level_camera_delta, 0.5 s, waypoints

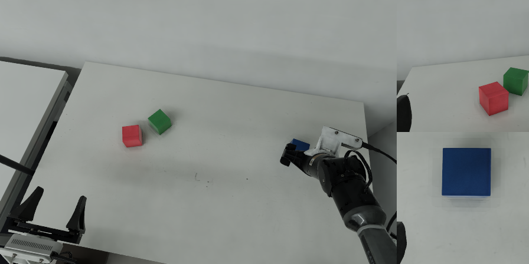R 281 639 207, 13 91 39, 93 3 -37, 89. L -295 555 95, 18 6 98, 98 8 -19, 89. Camera 749, 0 91 41, 100 0 0

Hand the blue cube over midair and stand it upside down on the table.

R504510517496502497500
